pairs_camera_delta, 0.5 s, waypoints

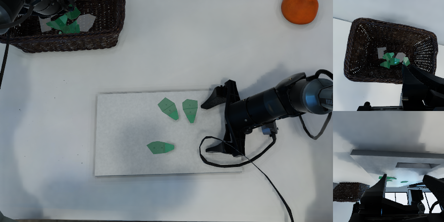R 96 35 857, -63 29 72, 6 94 -33, 95. L -228 -225 838, 7 -10 99, 97 -24 -9, 13. Camera 851, -3 -32 -95

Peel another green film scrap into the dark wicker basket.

R: position x=+16 y=+16 z=+20 rotation rx=-2.1 ry=+4.9 rz=-0.3 grip=-1 | L: position x=+118 y=+145 z=-45 rotation rx=-11.8 ry=-2.8 rz=+8.8 grip=+42
